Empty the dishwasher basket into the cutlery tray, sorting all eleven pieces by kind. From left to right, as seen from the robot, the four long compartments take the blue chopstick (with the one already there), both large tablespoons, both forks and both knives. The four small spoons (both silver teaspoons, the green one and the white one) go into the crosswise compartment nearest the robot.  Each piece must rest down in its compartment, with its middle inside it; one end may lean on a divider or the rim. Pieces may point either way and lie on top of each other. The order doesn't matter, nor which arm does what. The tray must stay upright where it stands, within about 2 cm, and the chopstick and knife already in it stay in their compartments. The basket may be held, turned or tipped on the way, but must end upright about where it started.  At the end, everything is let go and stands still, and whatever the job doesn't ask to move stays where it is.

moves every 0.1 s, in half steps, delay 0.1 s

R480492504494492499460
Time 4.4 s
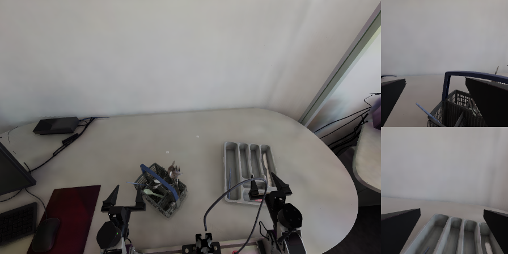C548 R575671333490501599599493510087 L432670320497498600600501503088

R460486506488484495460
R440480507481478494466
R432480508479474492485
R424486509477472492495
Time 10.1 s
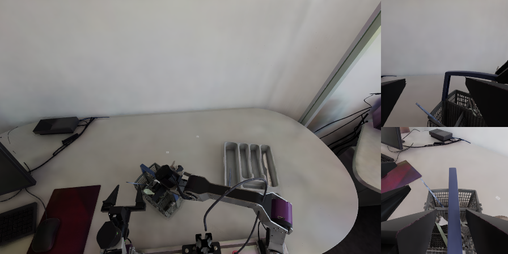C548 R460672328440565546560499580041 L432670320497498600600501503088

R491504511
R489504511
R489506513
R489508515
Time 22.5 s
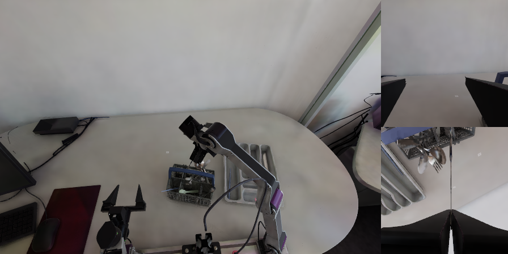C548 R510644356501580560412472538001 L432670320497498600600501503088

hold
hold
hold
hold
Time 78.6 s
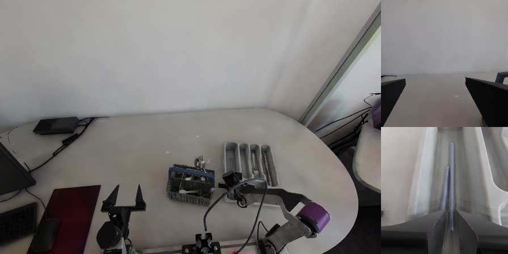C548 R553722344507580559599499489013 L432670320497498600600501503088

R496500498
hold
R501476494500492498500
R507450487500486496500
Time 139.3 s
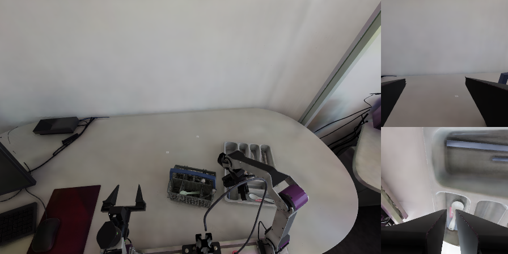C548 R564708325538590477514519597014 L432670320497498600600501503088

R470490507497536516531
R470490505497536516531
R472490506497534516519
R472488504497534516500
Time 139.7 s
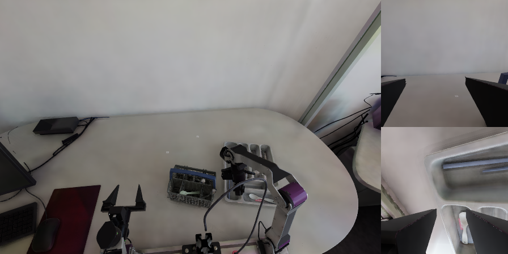C548 R558707326519593468535524591044 L432670320497498600600501503088

R472486506495534514500
R470486507495534514500
R471486511495536514500
R471484511495536514500
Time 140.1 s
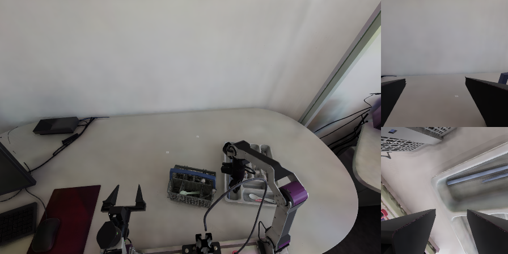C548 R552705327503593464551530581044 L432670320497498600600501503088

R469482513493534515500
R467482513493534515500
R467482515493534515500
R467480515493534515500
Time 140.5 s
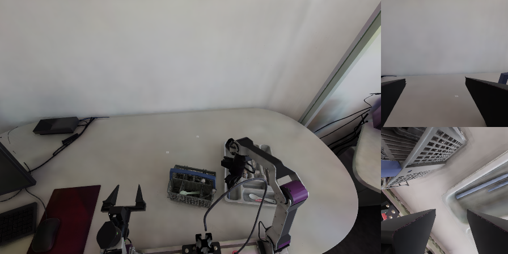C548 R546701329483591462565539565044 L432670320497498600600501503088

R466478519491534515500
R466478521491534515500
R466476523491534513500
R466474525491534515500
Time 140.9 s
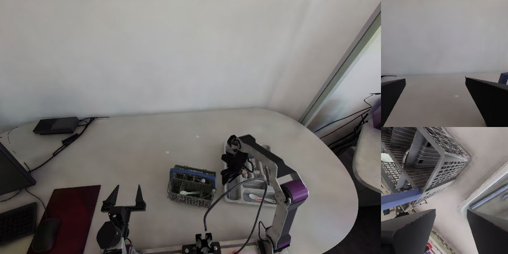C548 R538696333463585463575551541044 L432670320497498600600501503088

R466470525489532515500
R466470523487532515500
R461470515483530516500
R459470512483528516500
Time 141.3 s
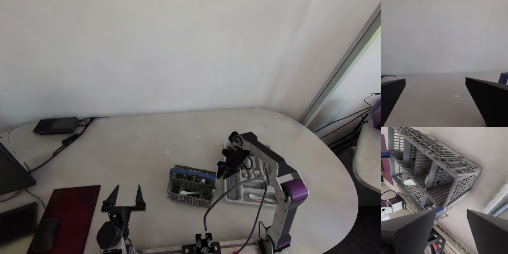C548 R531691336447578465576561521044 L432670320497498600600501503088

R467482509487520513500
R476492506493512509500
R482498504492508505500
R482500502492506505500
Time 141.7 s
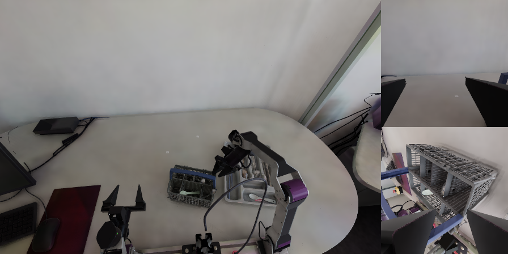C548 R526687338437570468573568505044 L432670320497498600600501503088

R482502502492506505500
R482502504492506505500
R486502501494504503500
R492502499
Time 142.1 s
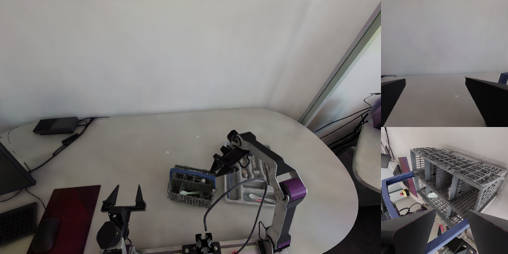C548 R523687339433566467571571498044 L432670320497498600600501503088

R494502499
R496502498
hold
hold
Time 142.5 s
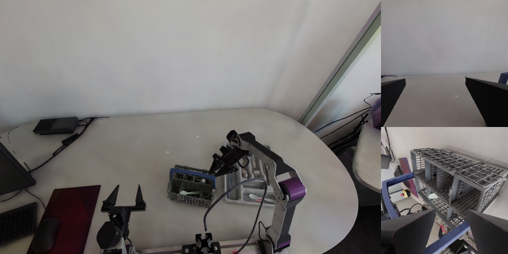C548 R522688339433566467571571498044 L432670320497498600600501503088

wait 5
R483512493496504502478
R471524489494508503478
R473524484496506502487
R479520486
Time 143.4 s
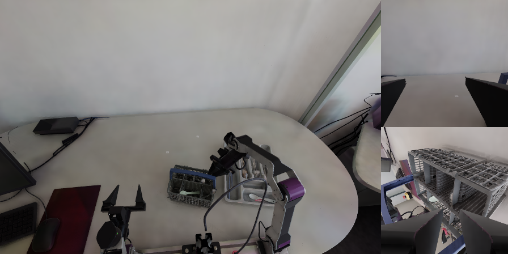C548 R518692337431564468570571492023 L432670320497498600600501503088

R483514489
R485512491
R487510493
R492504495
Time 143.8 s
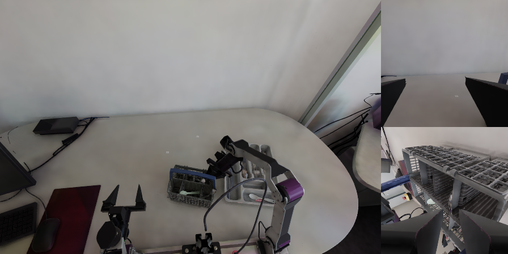C548 R515695336430564468569572492023 L432670320497498600600501503088

R492504495
R492504495
R490506495
R490506495
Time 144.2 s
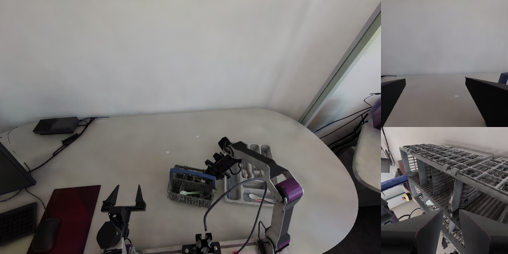C548 R513696335430564468569572492023 L432670320497498600600501503088

R494504497500500500477
R498500498500500500477
R500498500500500500490
hold
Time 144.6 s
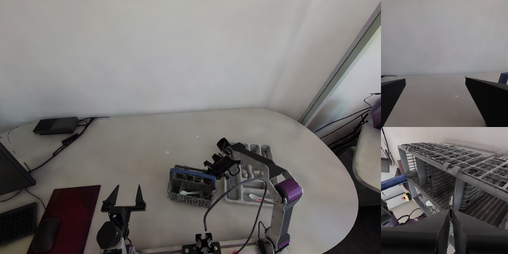C548 R512696335430564468569572492004 L432670320497498600600501503088

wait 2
R498480502496500500497
R496464504490500501497
R495450508484502501497
R497448512480502500497
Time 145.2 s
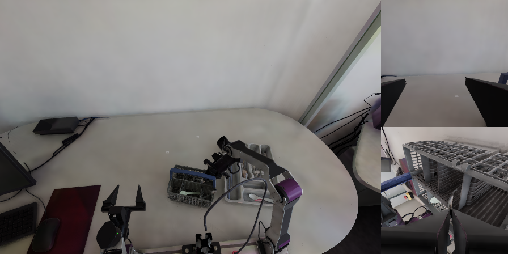C548 R512692334430562465569571489004 L432670320497498600600501503088

R502440518474506502497
R504432524470510507497
R514424527473514510497
R522418526475518512497
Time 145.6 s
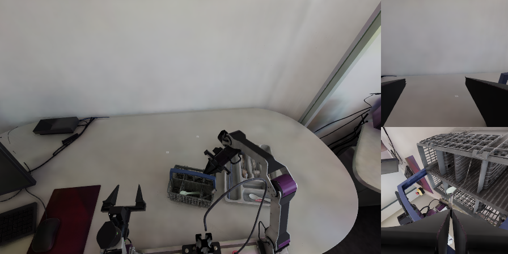C548 R512680336427553457567569472004 L432670320497498600600501503088

R526412518480524506497
R523406508486526499497
R514434501496516500497
R506466499504506502497
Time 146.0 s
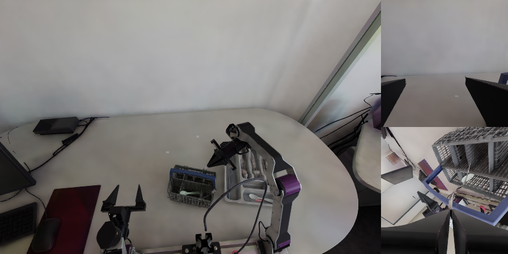C548 R516663339419545463559566454004 L432670320497498600600501503088

R504492500
hold
hold
hold
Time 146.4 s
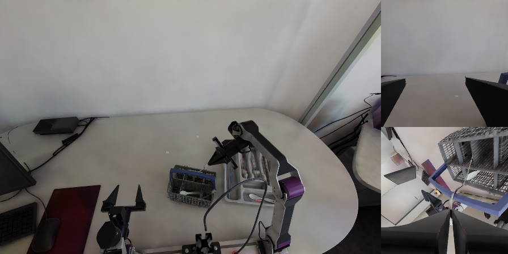C548 R516662339419545463558566453004 L432670320497498600600501503088

R512498501499504490497
R522494498498508482497
R534488495500512474497
R537482493503514468497
R540484494503514466497
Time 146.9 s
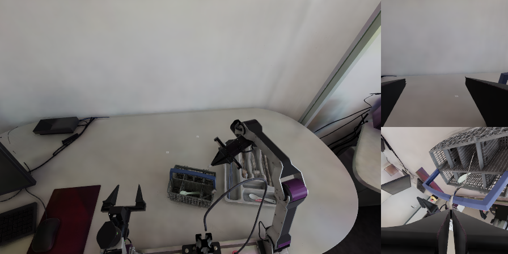C548 R521663338426559468565554447004 L432670320497498600600501503088

R540486494503514466497
R540494494501514466497
R538500495501514466497
R536508495501516466497
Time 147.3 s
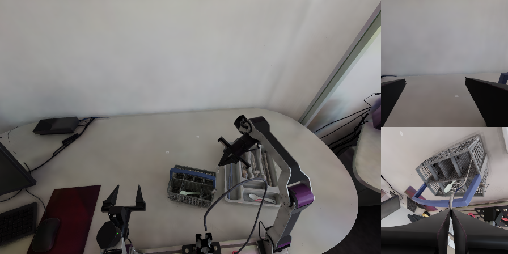C548 R528663338438574474571539441004 L432670320497498600600501503088

R534514493501516466497
R533520491503514466497
R533526491503514466497
R535530491503516466497
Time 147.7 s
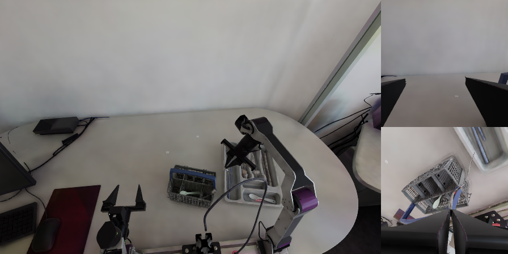C548 R536666337455587480571521432004 L432670320497498600600501503088

R535534489503516466497
R537538487505514465497
R539542485505514467497
R541546482505516467497
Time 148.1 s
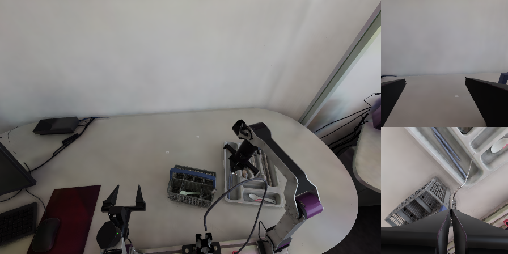C548 R544674335476596486565505424004 L432670320497498600600501503088

R543548482503516466497
R545550482503516466497
R547552484505516465497
R547554482505514467497
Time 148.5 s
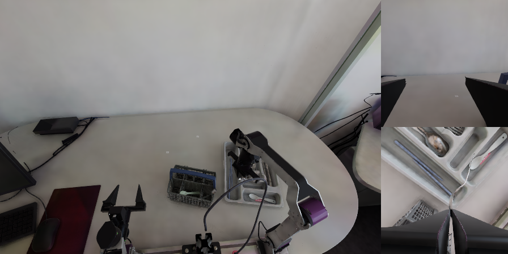C548 R554684333501600491553491416004 L432670320497498600600501503088

R544556480505514469497
R542556480505514469497
R542558480505514467497
R543558482505514467497
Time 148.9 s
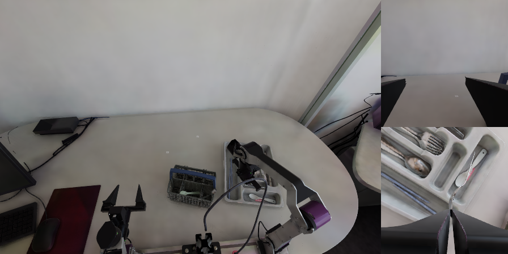C548 R563695330522597494541485410004 L432670320497498600600501503088

R541560482505514469497
R539564483504512472497
R537562485502510474497
R525542488500506482497
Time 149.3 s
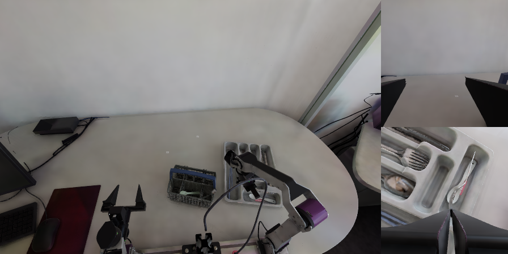C548 R571706327540592495528482406004 L432670320497498600600501503088

R517536490501504488497
R514534495501502490497
R514534495501502490497
R512530495501502492497
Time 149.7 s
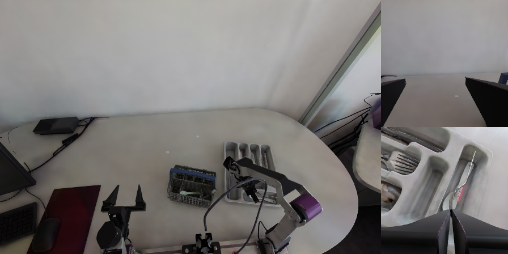C548 R574712326546589494524481405004 L432670320497498600600501503088

R506518497
R502514498
R500514500
R502516500
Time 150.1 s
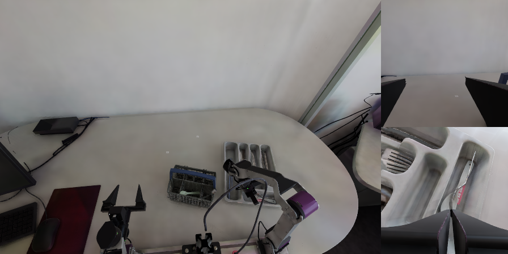C548 R575715326547588494524481405004 L432670320497498600600501503088

R502516500500500496497
R502516500
R502516500
R502508500500500498514
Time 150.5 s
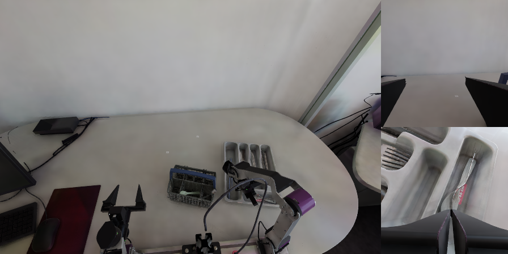C548 R575718325548587494523481405004 L432670320497498600600501503088

R500502500500500498511
R500500502502500500508
hold
hold
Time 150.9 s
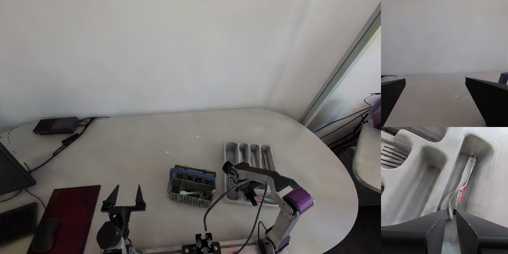C548 R575718325548587494523481405014 L432670320497498600600501503088

hold
R488476503502496502500
R476452504503492506500
R462446505505482514500
